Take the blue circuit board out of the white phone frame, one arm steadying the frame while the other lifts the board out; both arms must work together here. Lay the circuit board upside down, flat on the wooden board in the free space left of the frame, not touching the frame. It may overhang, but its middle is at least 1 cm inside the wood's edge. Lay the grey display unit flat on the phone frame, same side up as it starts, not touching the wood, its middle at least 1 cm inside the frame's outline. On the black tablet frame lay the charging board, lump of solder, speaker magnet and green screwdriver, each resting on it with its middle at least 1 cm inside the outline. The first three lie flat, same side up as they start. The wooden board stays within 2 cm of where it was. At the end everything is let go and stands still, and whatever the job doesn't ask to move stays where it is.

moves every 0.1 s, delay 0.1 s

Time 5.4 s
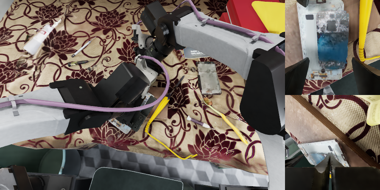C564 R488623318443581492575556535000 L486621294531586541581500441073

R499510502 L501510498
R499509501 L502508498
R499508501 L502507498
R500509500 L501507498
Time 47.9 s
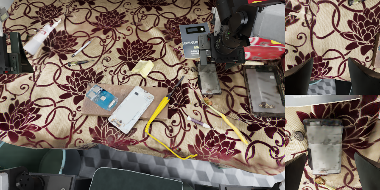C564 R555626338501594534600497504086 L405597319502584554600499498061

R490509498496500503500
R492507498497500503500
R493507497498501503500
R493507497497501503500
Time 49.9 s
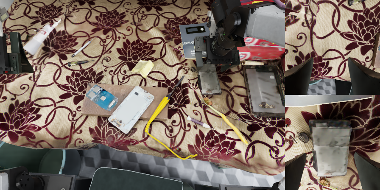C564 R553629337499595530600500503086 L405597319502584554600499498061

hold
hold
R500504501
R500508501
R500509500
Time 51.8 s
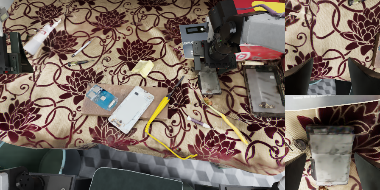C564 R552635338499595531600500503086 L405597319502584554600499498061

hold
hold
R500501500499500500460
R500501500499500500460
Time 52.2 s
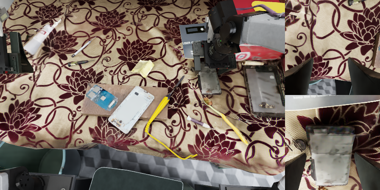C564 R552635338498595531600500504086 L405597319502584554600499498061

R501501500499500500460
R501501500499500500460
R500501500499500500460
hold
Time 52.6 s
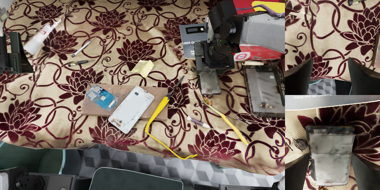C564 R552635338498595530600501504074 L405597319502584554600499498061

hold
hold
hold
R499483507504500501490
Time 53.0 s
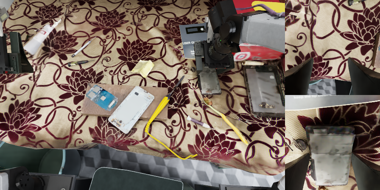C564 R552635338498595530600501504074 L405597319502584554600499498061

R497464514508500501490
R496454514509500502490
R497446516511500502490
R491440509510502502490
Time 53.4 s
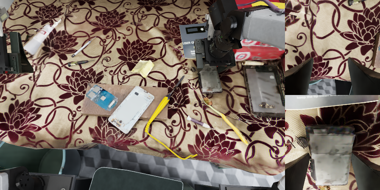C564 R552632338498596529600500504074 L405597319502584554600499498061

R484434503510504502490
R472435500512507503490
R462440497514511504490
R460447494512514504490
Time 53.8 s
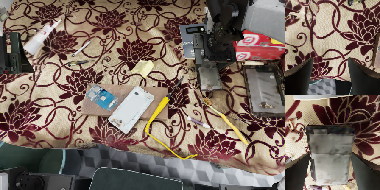C564 R547623335498596527600501503074 L405597319502584554600499498061

R462459491510516503490
R463468492510517502490
R463473491509518502490
R474473496509515502490
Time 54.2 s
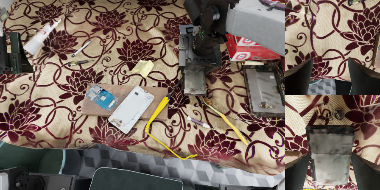C564 R533620329501596527600501494074 L405597319502584554600499498061

R474476498509516502490
R471481496508516501490
R466486493506517500490
R472489496506514501490
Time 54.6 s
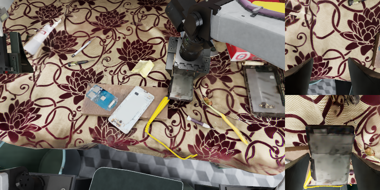C564 R524619325504596527599501483074 L405597319502584554600499498061

R472490496506515501490
R470487494506516501490
R464485493507517501490
R470485497508513502490
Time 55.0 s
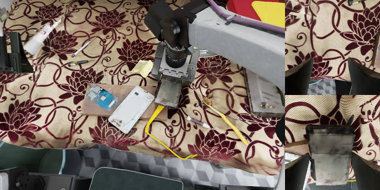C564 R514620320508596525596499473074 L405597319502584554600499498061

R471486496508514502490
R470486495507515501490
R465486494507517501490
R471487497508513502490
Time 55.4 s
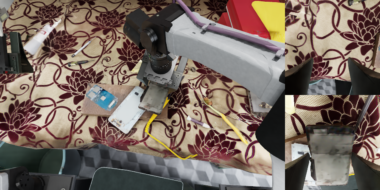C564 R504620315512596524593498464074 L405597319502584554600499498061

R470487496508514503490
R469486494508515502490
R466487495508516502490
R464494493508515502490
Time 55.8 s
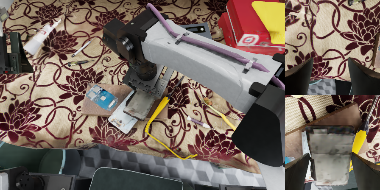C564 R494620310515596523589497454074 L405597319502584554600499498061

R469498495508514503490
R477498499507513503490
R489498502506510501490
R496498504506507501490
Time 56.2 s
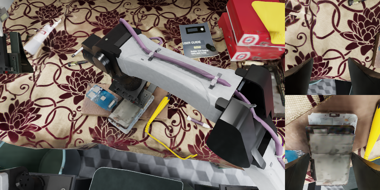C564 R485624305518596522584497446074 L405597319502584554600499498061

R501498504506504500490
R504499503505503499490
R504496503505502499490
R502495504505502500490
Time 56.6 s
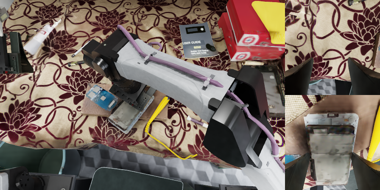C564 R485626305519596521582496443074 L405597319502584554600499498061

R501496505506502500490
R502498504505502500490
R502497504505501500490
R502497504505501500490
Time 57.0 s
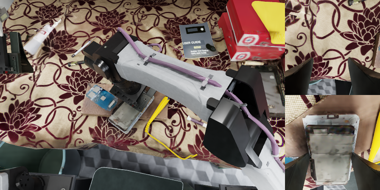C564 R485628305519596521582496443074 L405597319502584554600499498061

R502498504505501499490
R502498504505501499490
R502498504505501499490
R502498504505501499490
R502498504505501499490
R502498504505501499490
R502498504505501499490
R502498504505501499490
R502498504505501499490
R502498502505501499514
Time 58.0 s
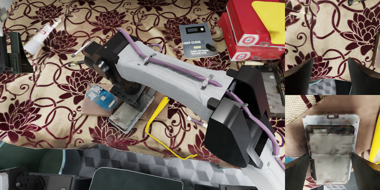C564 R485628305519596521582496443074 L405597319502584554600499498061

R501498501505501499514
R501498501505501499512
R501495502504502499500
R501494504505502500500
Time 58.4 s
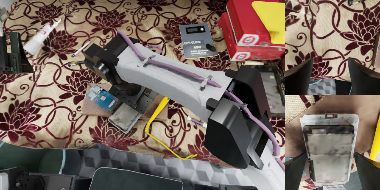C564 R485629304519596521582496443086 L405597319502584554600499498061

R501494505505502500500
R501494504505502500500
R501493503504501500500
R501493503504501500500
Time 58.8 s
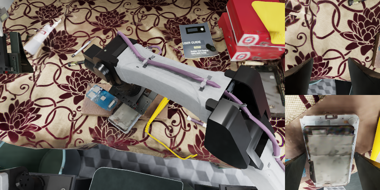C564 R485629305520595522582496443086 L405597319502584554600499498061

R501493503
R501493502
R501493502
R501493502
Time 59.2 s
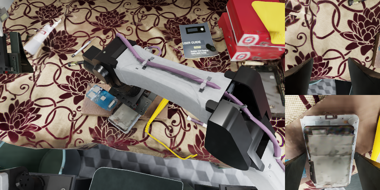C564 R485629305521595524581497442086 L405597319502584554600499498061

R500493501
R499494501
R499494500
R498495500
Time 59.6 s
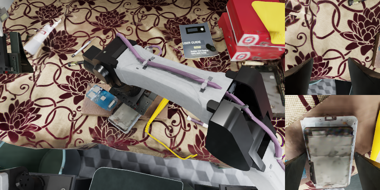C564 R486629305521594525581497442086 L405597319502584554600499498061

R499497500
hold
hold
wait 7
R495491502500500502500
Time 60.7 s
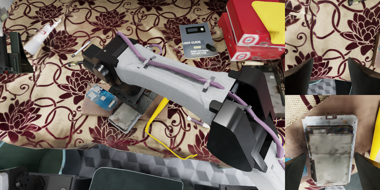C564 R485628305521595525581498442086 L405597319502584554600499498061

R492482505502500503500
R491474506503499504500
R494475504502500503500
R494479509504494501500
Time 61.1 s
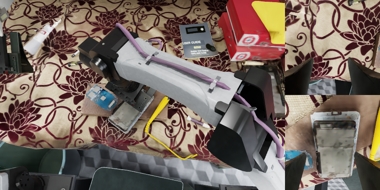C564 R484622306518595527581501442086 L405597319502584554600499498061

R489481516507489502500
R488490522508483500500
R491499524509480497500
R491502527511477496492
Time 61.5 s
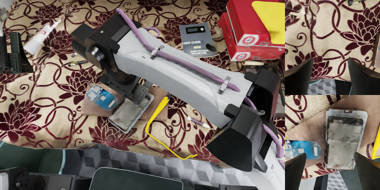C564 R479615310509594533586509451086 L405597319502584554600499498061

R494504527512477494492
R496501527512477494481
R499498527513477493485
R499495528513477494478
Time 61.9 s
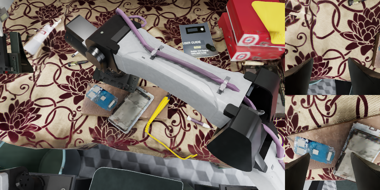C564 R472613317497588547595517474069 L405597319502584554600499498061

R499492528514478495486
R499494528513478494478
R499498527512478494486
R498506526511477493485
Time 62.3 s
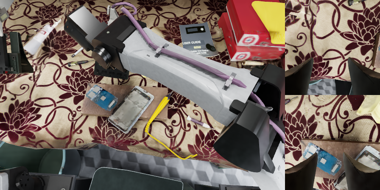C564 R467610326483580558598522499042 L405597319502584554600499498061

R497512525510477493492
R495518523508476492495
R494523522507476492500
R492527523507476492500
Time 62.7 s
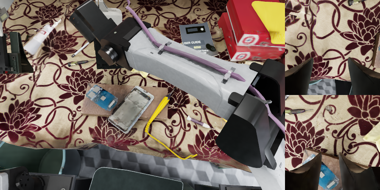C564 R464609333472572563596520520031 L405597319502584554600499498061

R491534523507476492500
R489536524507476493500
R487535525508476493500
R486537524508475494500
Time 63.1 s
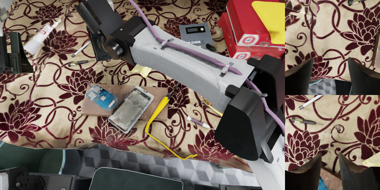C564 R459607342455562565588515546031 L405597319502584554600499498061

R485536525509475495500
R486539523508476495500
R488542519506478495500
R491542514504481495500
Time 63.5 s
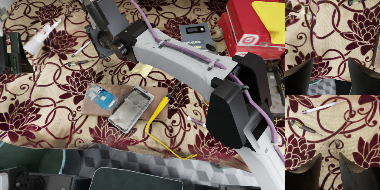C564 R456612349443556560576508565031 L405597319502584554600499498061

R492540511503484496500
R493536510502486497500
R494533509502489497500
R495532509501491498500
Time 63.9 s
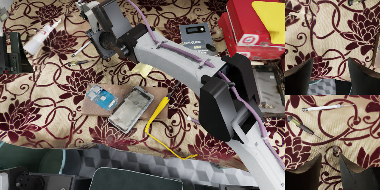C564 R454617352436554554566503575031 L405597319502584554600499498061

R496533508500492498500
R497533508500493498500
R498533508500493498500
R498532508500494498500
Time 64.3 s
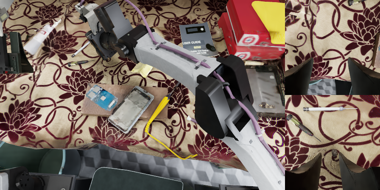C564 R453619353432553551560500580031 L405597319502584554600499498061

R499530506499495498500
R500528505499497498500
R500526504498498499500
R501526504
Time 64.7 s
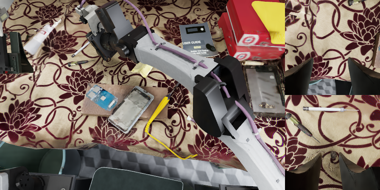C564 R452621354431553549558499582031 L405597319502584554600499498061

R501526504
R501527504498499498500
R502526503497499498500
R501518501
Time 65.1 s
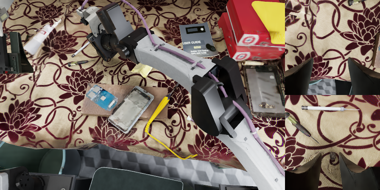C564 R452623355430553549557499582031 L405597319502584554600499498061

R500507500
R499497500
R499495500
R500497499
